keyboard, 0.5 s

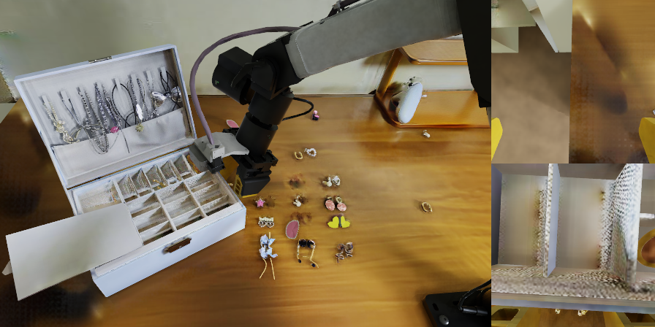R -7 432 370, -35 90 -24, -57 -1 82, 41. L -494 149 346, -3 89 46, 100 -1 9, 94. Camera 453, 3 71 70, 100 -4 0

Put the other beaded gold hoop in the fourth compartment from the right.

-
